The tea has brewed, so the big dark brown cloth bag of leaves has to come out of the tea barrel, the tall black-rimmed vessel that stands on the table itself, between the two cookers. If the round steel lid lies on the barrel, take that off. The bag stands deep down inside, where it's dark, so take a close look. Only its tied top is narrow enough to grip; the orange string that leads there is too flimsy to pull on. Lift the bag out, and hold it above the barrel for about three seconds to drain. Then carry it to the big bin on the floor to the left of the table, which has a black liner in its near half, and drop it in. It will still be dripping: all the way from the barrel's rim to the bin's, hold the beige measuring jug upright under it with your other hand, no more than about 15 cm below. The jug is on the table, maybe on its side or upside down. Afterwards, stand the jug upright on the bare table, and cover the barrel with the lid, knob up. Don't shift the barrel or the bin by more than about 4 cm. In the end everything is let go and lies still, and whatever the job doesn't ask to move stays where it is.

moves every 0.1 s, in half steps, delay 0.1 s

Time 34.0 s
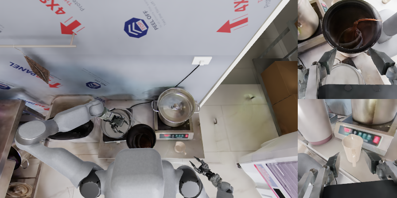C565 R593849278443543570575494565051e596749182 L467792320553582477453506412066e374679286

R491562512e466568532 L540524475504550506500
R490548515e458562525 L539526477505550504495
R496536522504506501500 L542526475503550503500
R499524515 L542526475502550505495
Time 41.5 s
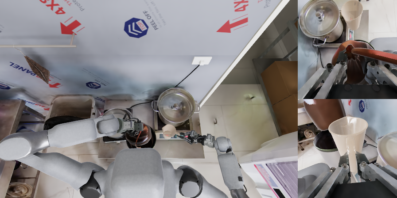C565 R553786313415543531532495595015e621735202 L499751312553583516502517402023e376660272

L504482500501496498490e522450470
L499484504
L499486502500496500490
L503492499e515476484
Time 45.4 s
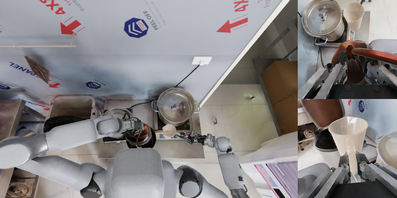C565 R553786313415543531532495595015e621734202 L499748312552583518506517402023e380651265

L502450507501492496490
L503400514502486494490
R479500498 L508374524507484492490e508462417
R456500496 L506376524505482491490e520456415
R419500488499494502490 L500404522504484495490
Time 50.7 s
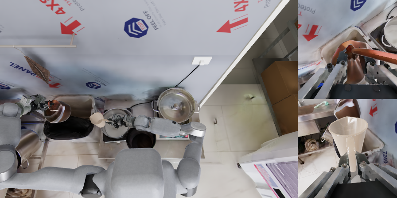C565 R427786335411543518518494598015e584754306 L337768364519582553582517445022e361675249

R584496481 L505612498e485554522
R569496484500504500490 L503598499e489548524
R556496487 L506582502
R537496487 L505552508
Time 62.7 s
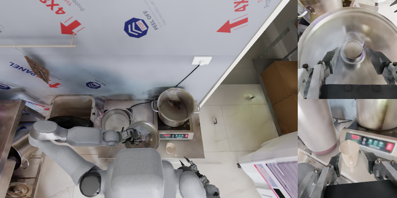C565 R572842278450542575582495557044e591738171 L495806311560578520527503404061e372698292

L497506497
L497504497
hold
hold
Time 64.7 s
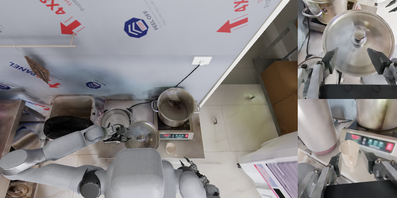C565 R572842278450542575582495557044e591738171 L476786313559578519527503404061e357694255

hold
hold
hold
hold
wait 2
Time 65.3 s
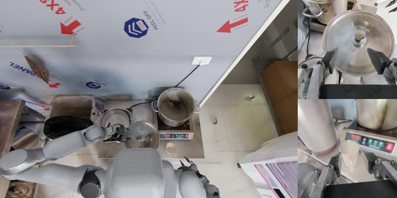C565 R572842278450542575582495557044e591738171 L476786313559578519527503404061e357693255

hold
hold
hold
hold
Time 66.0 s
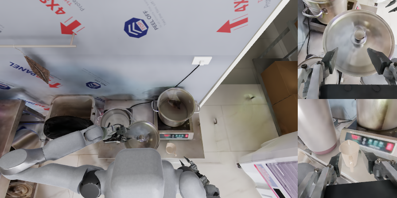C565 R572842278450542575582495557044e591738171 L476786313559578519527503404061e357693256

done
